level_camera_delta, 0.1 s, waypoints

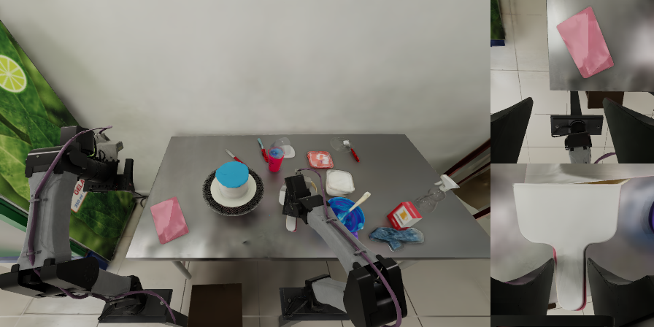R 193 737 409, 12 81 57, 97 1 -23, 43. L -423 551 388, 0 88 48, 100 0 0, 87. Camera 869, 0 74 67, 100 0 0

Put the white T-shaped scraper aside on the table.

R494531474495511499485 L500500500
